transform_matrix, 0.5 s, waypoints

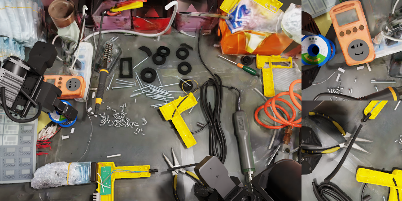R 195 -118 22, 22 24 -94, 70 -72 -2, 17. L 367 287 64, 3 0 -100, -25 -97 -1, 57. Camera 161 22 749, 35 2 -94, 5 -100 0
right matrix: 0.682 0.697 0.222 0.195 0.654 -0.717 0.242 -0.118 0.327 -0.020 -0.945 0.022; gripper: 0.017
left matrix: 0.967 -0.253 0.025 0.367 -0.253 -0.967 0.003 0.287 0.024 -0.009 -1.000 0.064; gripper: 0.057

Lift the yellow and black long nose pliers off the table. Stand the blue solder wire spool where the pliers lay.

right matrix: 0.275 0.957 0.096 0.202 0.902 -0.291 0.319 -0.186 0.333 -0.002 -0.943 0.034; gripper: 0.000
left matrix: 0.992 0.121 0.030 0.316 0.121 -0.993 0.003 0.264 0.030 0.001 -1.000 0.098; gripper: 0.016
